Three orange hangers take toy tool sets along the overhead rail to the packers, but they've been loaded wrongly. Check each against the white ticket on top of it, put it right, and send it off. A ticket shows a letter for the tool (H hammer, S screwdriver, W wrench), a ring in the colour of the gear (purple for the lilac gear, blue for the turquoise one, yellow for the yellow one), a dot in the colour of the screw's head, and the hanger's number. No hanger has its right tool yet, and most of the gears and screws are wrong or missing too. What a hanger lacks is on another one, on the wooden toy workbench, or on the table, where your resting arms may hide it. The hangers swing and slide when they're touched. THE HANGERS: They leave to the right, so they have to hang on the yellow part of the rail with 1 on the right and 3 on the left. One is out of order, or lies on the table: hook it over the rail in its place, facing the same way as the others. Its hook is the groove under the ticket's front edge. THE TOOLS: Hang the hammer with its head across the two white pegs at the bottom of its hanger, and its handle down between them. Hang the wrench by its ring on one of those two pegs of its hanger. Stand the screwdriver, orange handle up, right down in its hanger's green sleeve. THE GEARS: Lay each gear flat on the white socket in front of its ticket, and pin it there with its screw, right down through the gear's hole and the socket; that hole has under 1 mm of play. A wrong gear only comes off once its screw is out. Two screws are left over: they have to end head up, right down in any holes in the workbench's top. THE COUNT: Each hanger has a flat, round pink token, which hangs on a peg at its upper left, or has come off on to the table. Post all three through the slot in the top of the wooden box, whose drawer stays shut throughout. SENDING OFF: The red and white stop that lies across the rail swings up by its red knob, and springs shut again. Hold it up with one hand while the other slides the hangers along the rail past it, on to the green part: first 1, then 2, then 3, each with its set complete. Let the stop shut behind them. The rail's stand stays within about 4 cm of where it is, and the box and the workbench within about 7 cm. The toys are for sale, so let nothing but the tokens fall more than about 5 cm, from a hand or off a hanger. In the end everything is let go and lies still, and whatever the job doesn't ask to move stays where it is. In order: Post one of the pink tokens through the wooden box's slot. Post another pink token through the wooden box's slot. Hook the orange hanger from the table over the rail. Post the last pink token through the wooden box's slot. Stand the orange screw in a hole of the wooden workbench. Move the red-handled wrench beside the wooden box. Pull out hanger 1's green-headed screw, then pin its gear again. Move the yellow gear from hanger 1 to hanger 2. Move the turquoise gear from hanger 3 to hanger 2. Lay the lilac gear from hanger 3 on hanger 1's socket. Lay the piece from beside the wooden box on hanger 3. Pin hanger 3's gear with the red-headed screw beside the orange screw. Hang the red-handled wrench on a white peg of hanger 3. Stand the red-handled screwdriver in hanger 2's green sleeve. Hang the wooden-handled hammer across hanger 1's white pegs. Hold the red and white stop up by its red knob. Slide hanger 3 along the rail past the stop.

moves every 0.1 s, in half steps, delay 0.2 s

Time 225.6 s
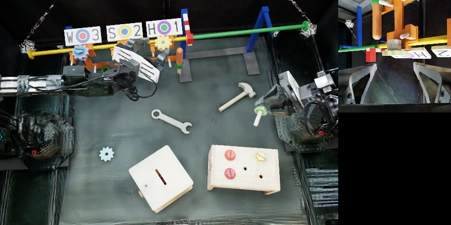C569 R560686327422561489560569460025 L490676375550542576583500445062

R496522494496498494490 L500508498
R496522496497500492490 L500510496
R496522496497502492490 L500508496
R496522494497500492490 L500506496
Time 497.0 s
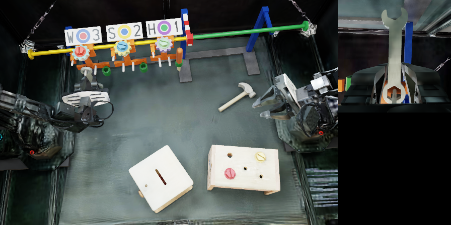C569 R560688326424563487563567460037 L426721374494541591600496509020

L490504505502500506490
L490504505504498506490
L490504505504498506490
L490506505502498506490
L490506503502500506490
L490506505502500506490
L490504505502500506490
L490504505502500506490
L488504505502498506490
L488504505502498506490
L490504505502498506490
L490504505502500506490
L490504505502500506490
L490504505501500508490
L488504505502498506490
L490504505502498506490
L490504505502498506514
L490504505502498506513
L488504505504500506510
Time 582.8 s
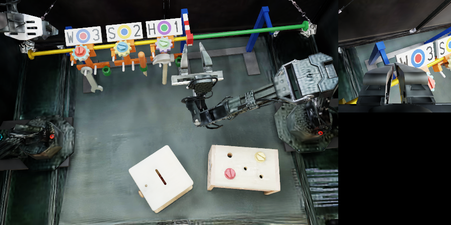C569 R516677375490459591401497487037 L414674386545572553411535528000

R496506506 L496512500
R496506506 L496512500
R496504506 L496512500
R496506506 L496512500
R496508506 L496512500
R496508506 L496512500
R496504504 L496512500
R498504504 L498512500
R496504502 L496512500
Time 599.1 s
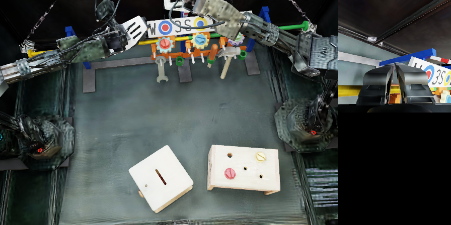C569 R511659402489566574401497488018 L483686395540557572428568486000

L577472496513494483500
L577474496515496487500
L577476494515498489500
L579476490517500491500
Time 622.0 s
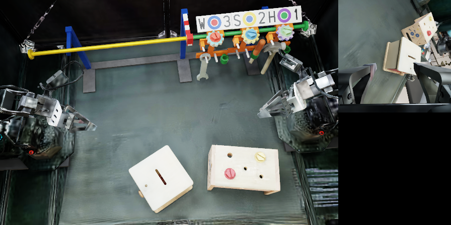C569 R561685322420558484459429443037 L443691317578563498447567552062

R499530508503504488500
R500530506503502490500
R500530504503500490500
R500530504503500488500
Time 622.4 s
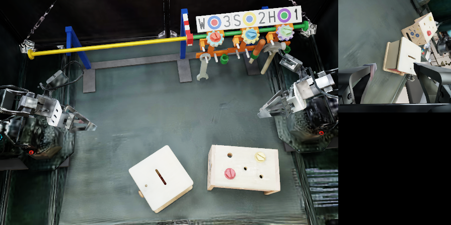C569 R561685322420558485459429443037 L443691317578563498447567552062

R500530504505502488500
R499530508505502490500
R500528504505500490500
R500530506503502490500
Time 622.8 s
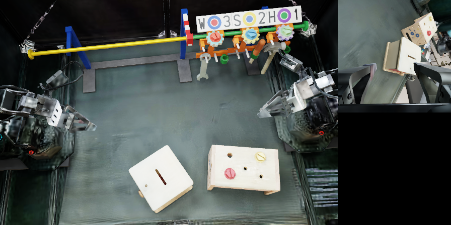C569 R561685322420559485459429443037 L443691317578563498447567552062

R499530508503502490500
R498528506503502490500
R499530508503502490500
R499530508503502490500
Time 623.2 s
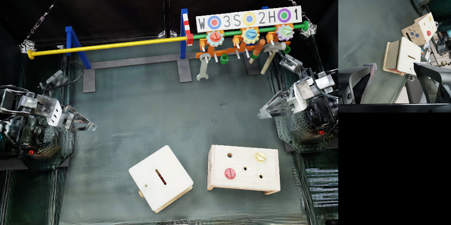C569 R561685322420558484459429443037 L443691317578563498447567552062

R497528508503502490500
R499530508505502490500
R499532508505502488500
R500530506503502488500
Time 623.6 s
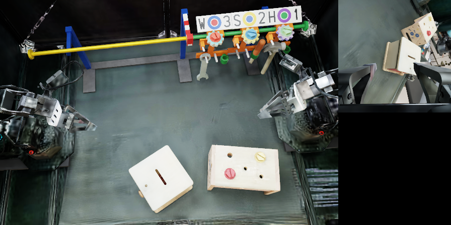C569 R561685322420558485459429443037 L443691317578563498447567552062

R500532504503502488500
R500530504503502488500
R500530504503500490500
R500528504503500490500
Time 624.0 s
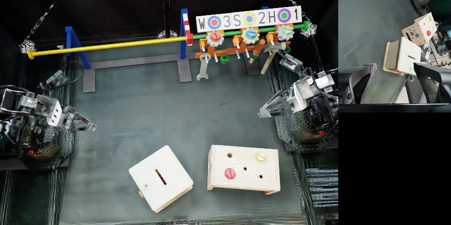C569 R561685322420559485458429443037 L443691317578563498447567552062

R500530506503502490500
R497528508503504490500
R497528508503502490500
R500530506503502490500
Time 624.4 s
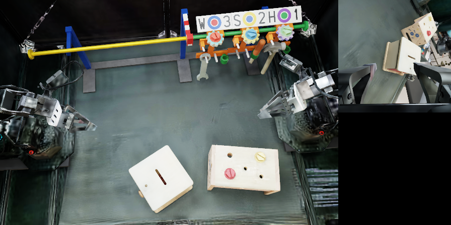C569 R561685322420558485459429443037 L443691317578563498447567552062

R500530506503502490500
R499530508503502490500
R499530508505502490500
R499530508505502490500
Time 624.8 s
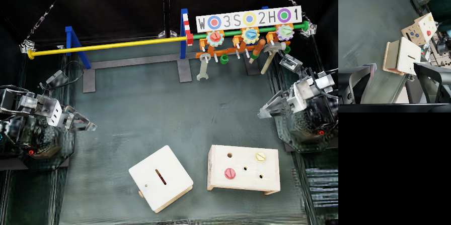C569 R561685322420558484459429443037 L443691317578563498447567552062

R500530506503502488500
R500530504503502488500
R500530504503502488500
R500530504503500490500
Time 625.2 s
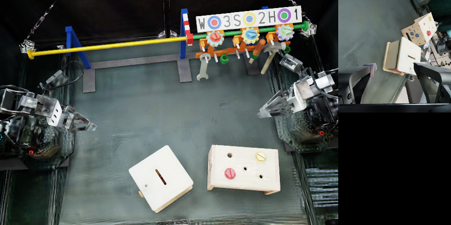C569 R561685322420558485458429443037 L443691317578563498447567552062

R500530506503500490500
R500530506503502490500
R499530508503502490500
R500528506503502490500
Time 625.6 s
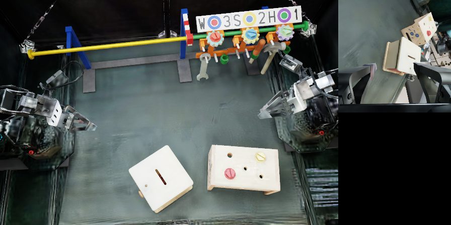C569 R561685322420558485459429443037 L443691317578563498447567552062

R500530506503502490500
R499530508505502490500
R500530506503502490500
R500530504503502488500
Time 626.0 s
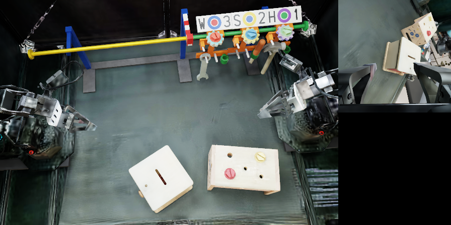C569 R561685322420558485459429443037 L443691317578563498447567552062

R500530504503502488500
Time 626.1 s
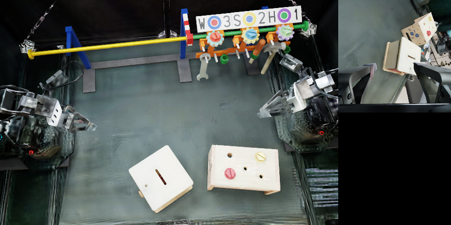C569 R561685322420558485459429443037 L443691317578563498447567552062

done
